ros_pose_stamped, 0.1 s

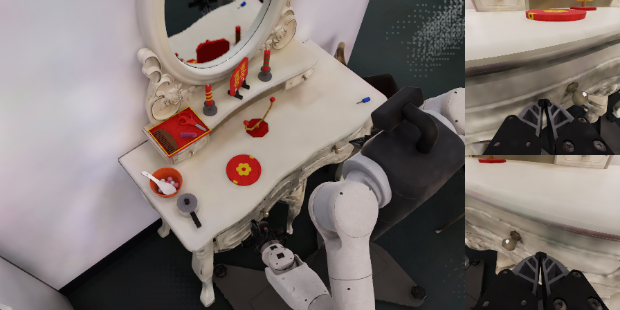R 229 -280 73, 79 29 -54, 34 -94 0, 0. L 230 232 60, 79 -29 -53, -34 -94 0, 0. Camera -124 614 1357, 41 -33 -85, -63 -77 0
right_pose: {position: {x: 0.2287, y: -0.2805, z: 0.0734}, orientation: {x: -0.863, y: -0.153, z: -0.474, w: 0.084}}
right_gripper: {position: 0.0000}
left_pose: {position: {x: 0.2303, y: 0.2316, z: 0.0598}, orientation: {x: 0.862, y: -0.152, z: 0.475, w: 0.086}}
left_gripper: {position: 0.0000}

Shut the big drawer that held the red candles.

right_pose: {position: {x: 0.2287, y: -0.2806, z: 0.0734}, orientation: {x: -0.863, y: -0.152, z: -0.474, w: 0.083}}
left_pose: {position: {x: 0.2367, y: 0.2316, z: 0.0608}, orientation: {x: 0.861, y: -0.152, z: 0.478, w: 0.085}}
